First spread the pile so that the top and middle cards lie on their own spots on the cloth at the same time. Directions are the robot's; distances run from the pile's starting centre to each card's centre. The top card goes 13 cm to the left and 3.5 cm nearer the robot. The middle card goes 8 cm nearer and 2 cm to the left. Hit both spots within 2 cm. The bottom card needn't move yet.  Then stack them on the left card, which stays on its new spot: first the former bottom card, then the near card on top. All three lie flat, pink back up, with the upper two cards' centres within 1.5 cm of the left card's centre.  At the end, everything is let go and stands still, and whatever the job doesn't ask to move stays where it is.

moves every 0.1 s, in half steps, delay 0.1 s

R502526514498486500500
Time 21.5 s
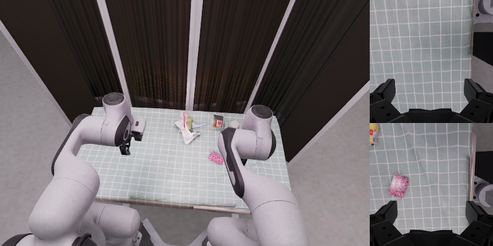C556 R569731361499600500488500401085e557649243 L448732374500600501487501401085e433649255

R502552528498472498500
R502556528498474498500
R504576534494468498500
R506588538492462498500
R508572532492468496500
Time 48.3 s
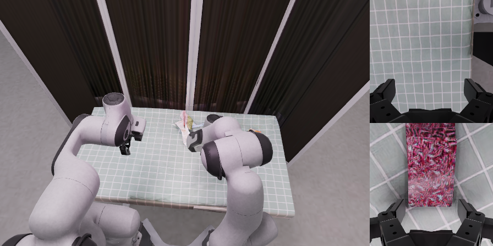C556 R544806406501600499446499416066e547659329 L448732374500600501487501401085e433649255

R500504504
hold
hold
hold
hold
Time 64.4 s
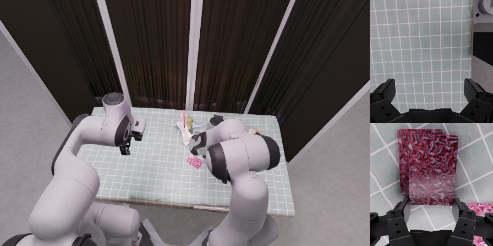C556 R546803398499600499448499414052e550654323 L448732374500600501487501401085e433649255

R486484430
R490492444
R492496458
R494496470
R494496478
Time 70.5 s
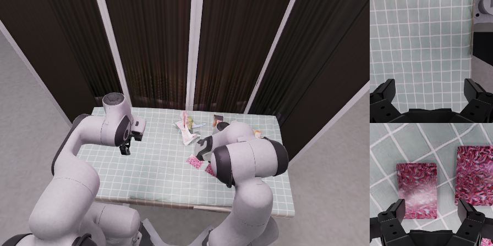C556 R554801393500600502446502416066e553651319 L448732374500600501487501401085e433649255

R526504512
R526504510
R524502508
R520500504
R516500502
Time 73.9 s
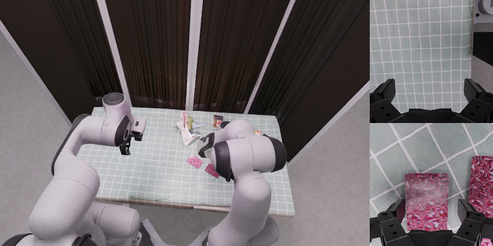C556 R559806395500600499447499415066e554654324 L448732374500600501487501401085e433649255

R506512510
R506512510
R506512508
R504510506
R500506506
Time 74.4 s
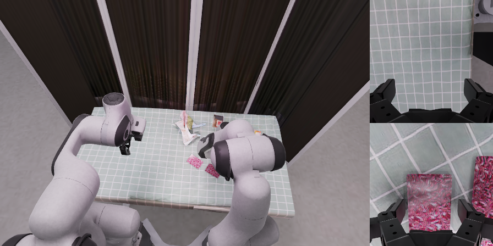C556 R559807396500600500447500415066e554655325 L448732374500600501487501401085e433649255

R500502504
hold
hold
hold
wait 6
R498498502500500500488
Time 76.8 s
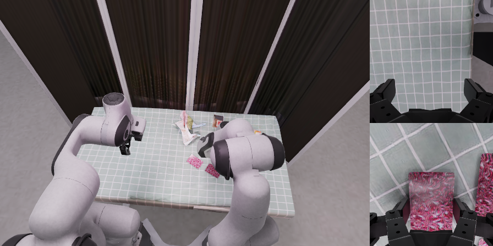C556 R559807397500600500448500415053e554655326 L448732374500600501487501401085e433649255

R492470492498500500491
R480460490498500500492
R452454484500502500492
R424450480502502500492
R410450478502502500490
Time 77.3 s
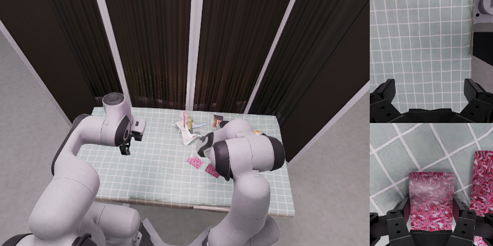C556 R558806396500600499447499415052e554655325 L448732374500600501487501401085e433649255

R402456472
R404460468502502498490
R412464470
R422470472502502498490
R434472474
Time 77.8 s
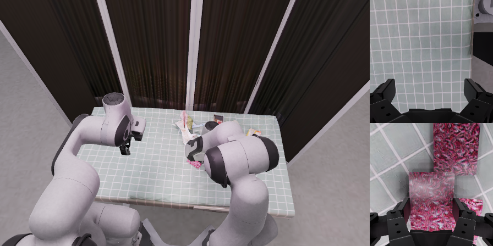C556 R539804393499600499444498417052e548653321 L448732374500600501487501401085e433649255

R446474478
R458476482504500498490
R466476484
R472476488
R474476490
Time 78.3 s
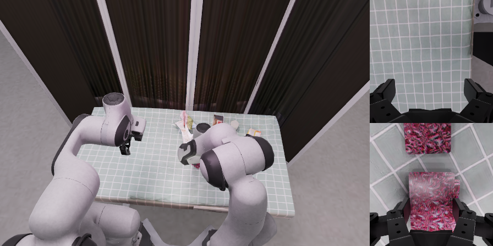C556 R529804390499600498443498418052e545653320 L448732374500600501487501401085e433649255

R482482492
R488488494
R494494496
R496498498
R496496500
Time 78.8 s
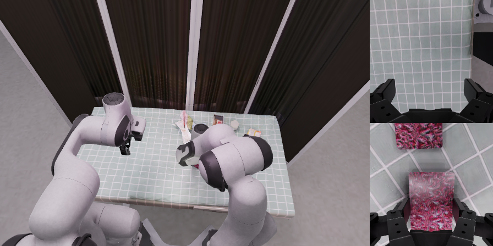C556 R527805389499600498443498418052e544653320 L448732374500600501487501401085e433649255

R496494502
R496490502
R496488504
R494486504
R496488502
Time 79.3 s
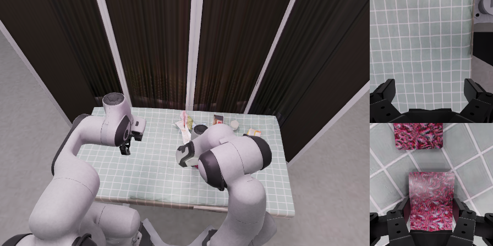C556 R527806389499600499443498418052e544654321 L448732374500600501487501401085e433649255

R496488498
R498490496
R500490494
R502490496
R502492496
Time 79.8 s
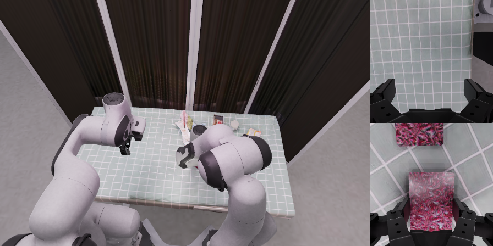C556 R526805389500600500444500417052e544654320 L448732374500600501487501401085e433649255

R502494498
hold
hold
hold
hold
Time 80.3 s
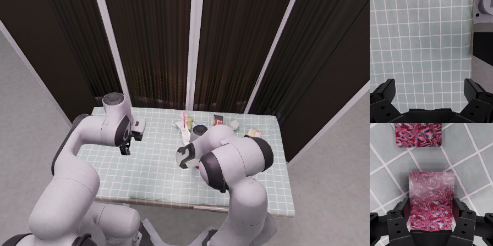C556 R526804389500600501444500417052e544653319 L448732374500600501487501401085e433649255

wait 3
R500510500
R500516500
R500520502
R500522502
R500522504
R498520506
R498518506500502500514
R498516508500502500514
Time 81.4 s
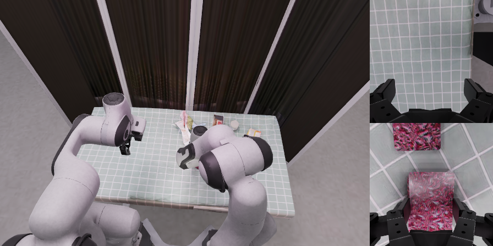C556 R527805388500600500444500417052e544653319 L448732374500600501487501401085e433649255

R496514508500502500514
R496514510500500500505
R496512510
R496510510
R496506508
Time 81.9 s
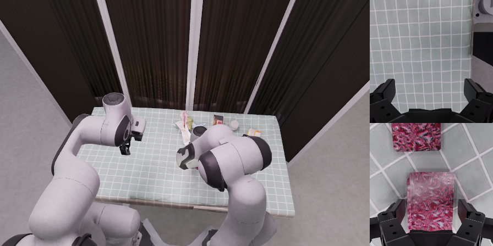C556 R527806388501600500443500418066e544654320 L448732374500600501487501401085e433649255

R496502506
R496500504
hold
hold
R500478498
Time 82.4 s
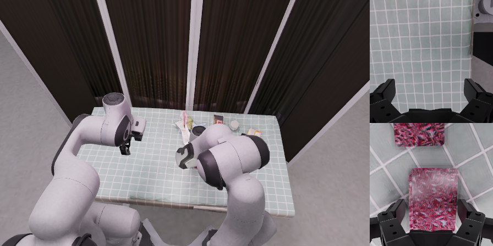C556 R527807389501600500444500417066e543655321 L448732374500600501487501401085e433649255

R502458498
R528454482
R556454466
R574458452498498500500
R590468440
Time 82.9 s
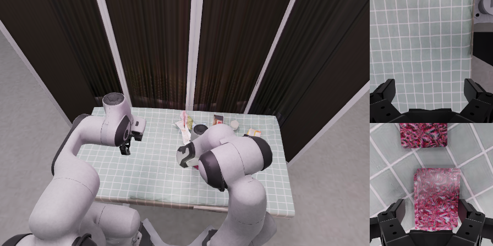C556 R528805390500600501443501418066e544654320 L448732374500600501487501401085e433649255

R592476434498492500500
R586480438500492500500
R562482452502492502500
R550486458502492502500
R542488462502492500500
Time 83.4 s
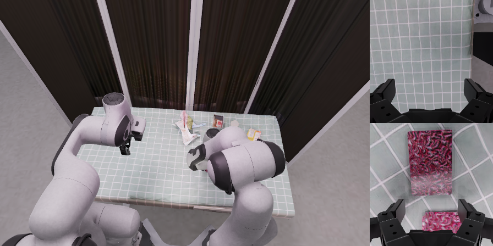C556 R543803383500600499443500418066e550650316 L448732374500600501487501401085e433649255

R538490464502494500500
R536490466500494500500
R534490470500494502500
R530488472502494502500
R528488474502494502500
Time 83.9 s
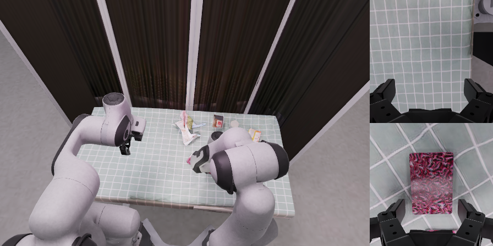C556 R548804379501600499444499417066e552649315 L448732374500600501487501401085e433649255

R524488474
R522486474
R520486476
R514484478
R510484480
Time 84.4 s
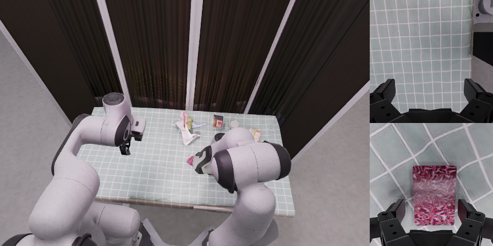C556 R552805378501600499445500416066e553649315 L448732374500600501487501401085e433649255

R508484482
R506484482
R506484482
R506484482
R506484484
R504486490
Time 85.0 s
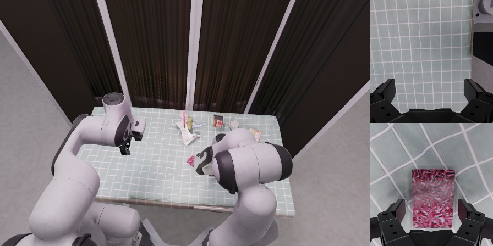C556 R553804376501600499446500416066e554649314 L448732374500600501487501401085e433649255

R502492494
hold
hold
R500506502
R500506504
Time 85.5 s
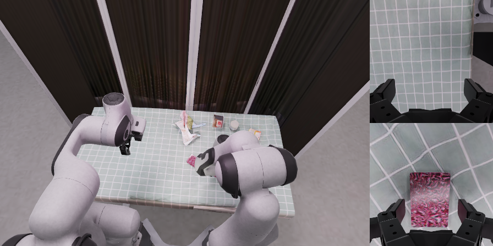C556 R553802375500600500447500415066e555647311 L448732374500600501487501401085e433649255

R500506504
R500506504
R500506504
R500506504
R500506504
R500506504
R500512504
R500518506
R498522506
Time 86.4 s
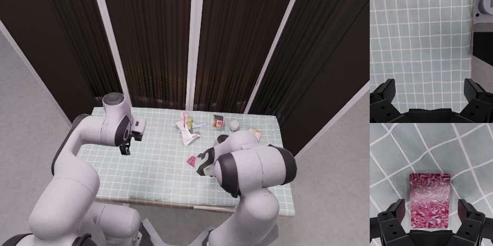C556 R553803375500600500446500416066e555647312 L448732374500600501487501401085e433649255

R498522508
R496520508
R496518506
R496514506
R498510506
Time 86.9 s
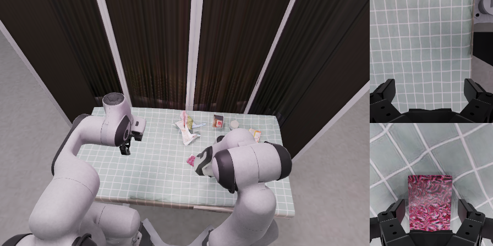C556 R553806375500600499446499416066e554649315 L448732374500600501487501401085e433649255

R498508506
R498506506
R498504506
R498502506
R498502506
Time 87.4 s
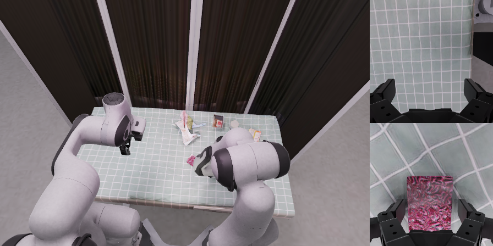C556 R553808375500600499446499416066e553650317 L448732374500600501487501401085e433649255

R498502506
R498502506
R498502504
hold
hold
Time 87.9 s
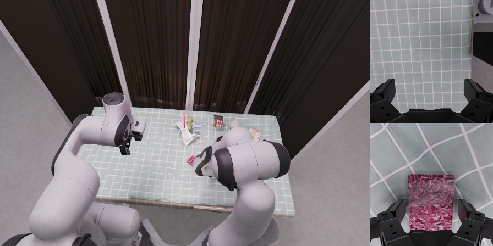C556 R553808375500600500446500416066e554650317 L448732374500600501487501401085e433649255

hold
R500500502500502500488
R500500502500502500488
R498500500500502500490
R500502496
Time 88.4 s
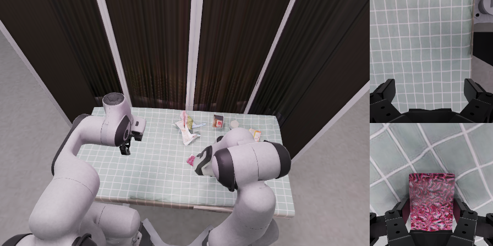C556 R553807376499600500446500416054e554650316 L448732374500600501487501401085e433649255

R500502496
R500502496
R500502496
R500502496
R500502496
R500502496
R500498496
R500494496
R500488496500500498492
R500480496500500498492
R492470500500500498491
R482458504498500500492
R458454516498500500492
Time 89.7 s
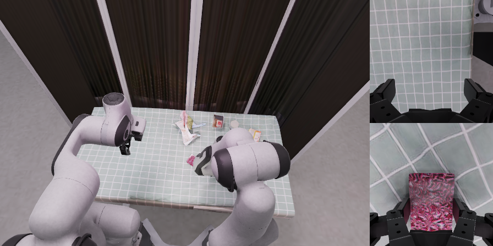C556 R553807376500600500445500416052e553650316 L448732374500600501487501401085e433649255

R434450528
R434452528
R428460532498500500490
R428468532498502498490
R436474528
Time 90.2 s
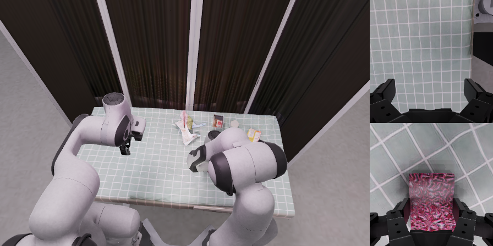C556 R543803381499600501444500417052e551649314 L448732374500600501487501401085e433649255

R442484528
R452492524
R460498524498500496490
R468500520
R474500518
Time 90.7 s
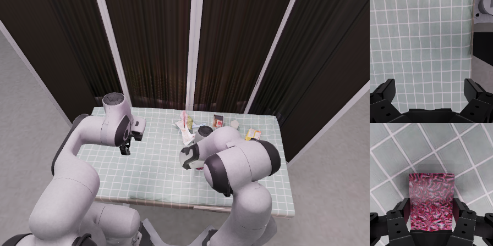C556 R530801386498600501443500418052e547650315 L448732374500600501487501401085e433649255

R480496514
R486494512
R492496508
R498500504
R500504502
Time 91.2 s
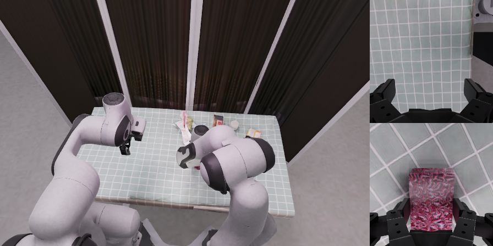C556 R527803389499600501443500418052e545652318 L448732374500600501487501401085e433649255

R500506502
hold
R500496506
R500492506
R500488506
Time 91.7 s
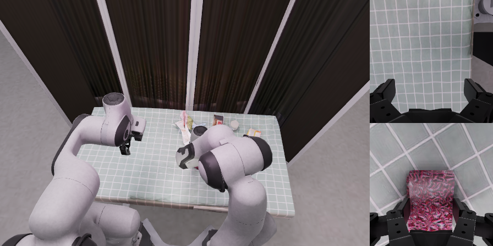C556 R527805388500600500443500418052e544653320 L448732374500600501487501401085e433649255

R500488504
R502490502
R502492498
R504492496
R504494496
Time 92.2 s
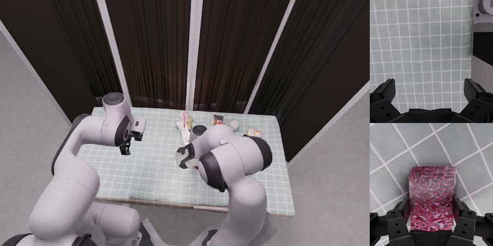C556 R526805389500600501443501418052e544653320 L448732374500600501487501401085e433649255

R504494496
R504492496
R502494498
R500494498
R500498498
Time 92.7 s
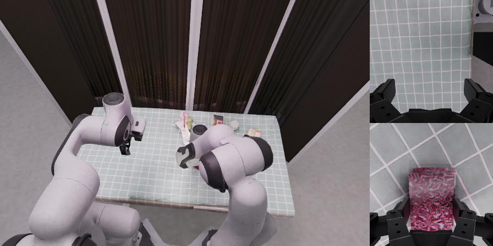C556 R527804389500600500443500418052e544653319 L448732374500600501487501401085e433649255

hold
R500502496
R500502496
R500502496
R500502496
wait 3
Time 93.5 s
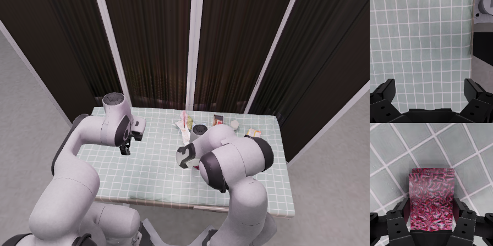C556 R527804389500600500443500418052e544653319 L448732374500600501487501401085e433649255

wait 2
R500504502
R500510502
R500514502
R500516502
R500516504
R500516506
R500514506500502500514
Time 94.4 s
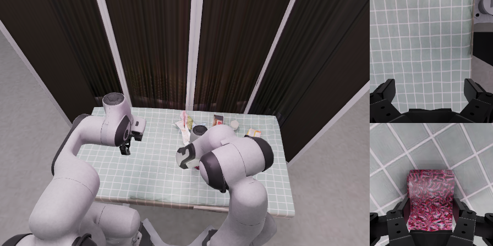C556 R527804388500600499443500418052e544653319 L448732374500600501487501401085e433649255

R500514508500502500514
R500514508500502500514
R500514508
R500514508
R498512508
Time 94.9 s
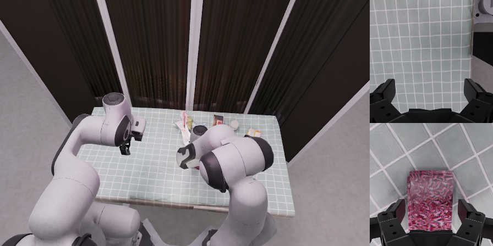C556 R527804388500600499443500418066e545653319 L448732374500600501487501401085e433649255

R496510508
R496504508
R496500506
R496498504
hold
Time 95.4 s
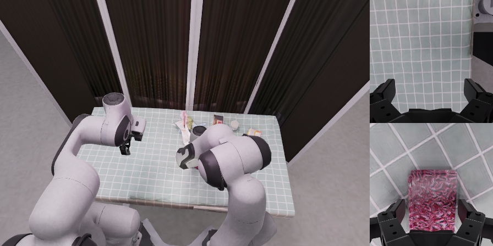C556 R527806389501600500443500418066e544654321 L448732374500600501487501401085e433649255

R498478498
R500458496
R500422496500500502519
R502388492500500502519
R504360488500500500516
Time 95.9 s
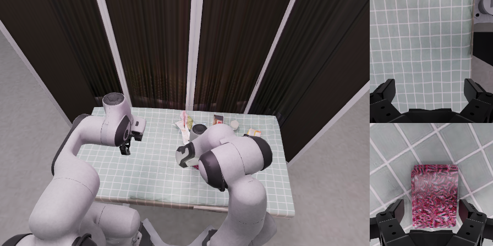C556 R526803390500600500442500418074e545653319 L448732374500600501487501401085e433649255

R506346484
R508382480
R510426476
R512468474498496496500
R514494474498496494500
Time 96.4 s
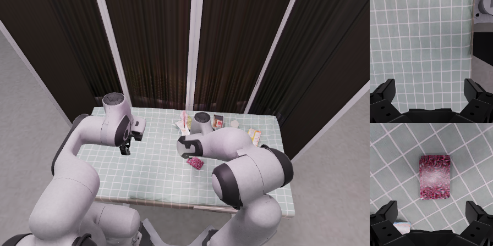C556 R525782392497600501441499419084e552645305 L448732374500600501487501401085e433649255

R514502474498496494500
R512500478498496494500
R510496482498496496500
R506492488
R502490494
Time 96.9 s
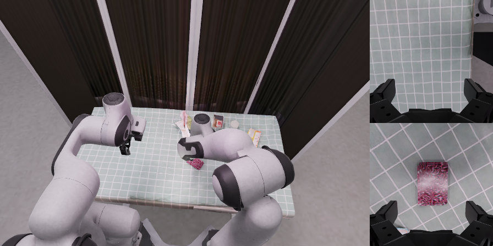C556 R526783390500600500442499418084e552645305 L448732374500600501487501401085e433649255

R502490496
R500492498
R500496498
hold
hold
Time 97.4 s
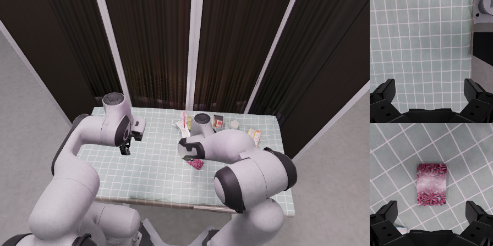C556 R527782389500600500443500418084e553644303 L448732374500600501487501401085e433649255

hold
hold
hold
hold
hold
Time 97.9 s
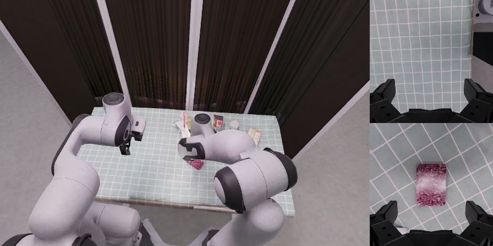C556 R527782388500600500443499418084e553644303 L448732374500600501487501401085e433649255

hold
hold
hold
hold
hold
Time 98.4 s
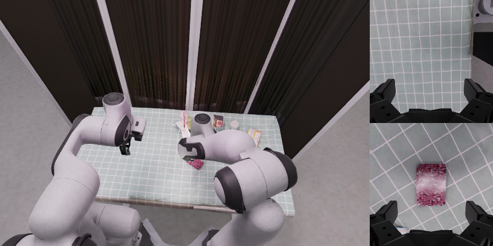C556 R527782388500600500443499418084e553644303 L448732374500600501487501401085e433649255

hold
hold
hold
hold
hold
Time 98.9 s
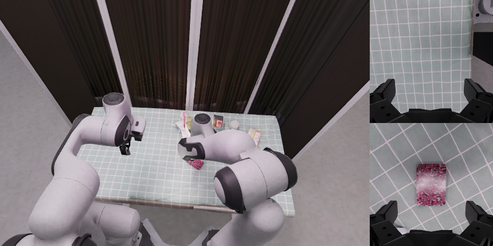C556 R527782388500600500443499418084e553644303 L448732374500600501487501401085e433649255

done
